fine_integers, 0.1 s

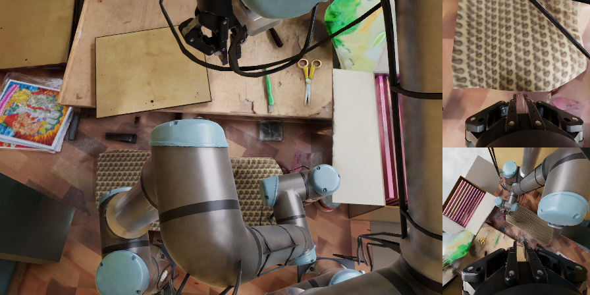R 368 31 574, -1 0 -100, -52 85 0, 18. L 261 -183 -88, -1 8 -100, 100 2 0, 18. Camera 80 3 976, 31 7 -95, 8 -100 -4
36827,3137,57361,8479,-30198,-15,1792,26120,-18252,-8773,-21517,-22034,-837,1839

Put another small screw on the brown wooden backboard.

36830,3142,57354,8468,-30199,-14,1783,25952,-18369,-9447,-21544,-22025,-828,1809
